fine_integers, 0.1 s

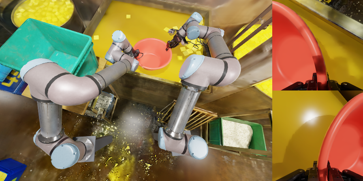R 781 -350 160, -7 38 -92, -27 88 39, 18. L 691 -47 158, 14 -37 -92, -24 89 -39, 17. Camera 111 -4 953, 34 -4 -94, -5 -100 3
78061,-35001,16023,4392,-30356,-6224,1847,69075,-4722,15844,-4060,29665,-5930,1720

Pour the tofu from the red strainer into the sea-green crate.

78130,-35527,14299,4395,-30346,-6231,27,69167,-5208,14223,-4077,29650,-5912,0
